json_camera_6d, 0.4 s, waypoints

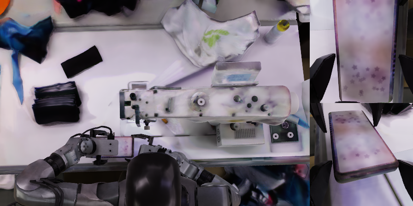R -84 158 1046, -91 -18 37, 26 -95 15, 78. L -169 157 1036, 36 17 92, -3 99 -17, 81. Camera 1104, 0 -15 -99
{"right": {"position": [-0.084, 0.158, 1.046], "rotation": [-0.322, -0.235, -0.917, 0.255, -0.954, 0.154], "gripper": 0.078}, "left": {"position": [-0.169, 0.157, 1.036], "rotation": [0.934, -0.038, -0.356, -0.025, 0.985, -0.170], "gripper": 0.081}}

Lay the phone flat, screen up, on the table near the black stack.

{"right": {"position": [-0.083, 0.157, 1.045], "rotation": [-0.323, -0.237, -0.916, 0.256, -0.954, 0.156], "gripper": 0.050}, "left": {"position": [-0.168, 0.158, 1.044], "rotation": [0.930, -0.054, -0.363, -0.007, 0.986, -0.165], "gripper": 0.050}}
